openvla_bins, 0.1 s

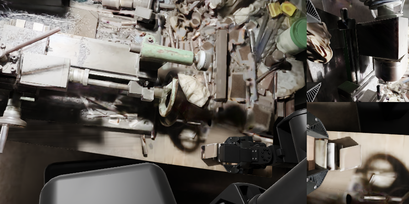R 240 166 874, -28 18 94, 7 -98 21, 62. L -544 19 533, 17 -63 76, 93 37 9, 108. Camera 858, 18 -18 -97

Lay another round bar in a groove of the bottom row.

128 128 129 129 128 128 176 128 128 128 128 128 128 255
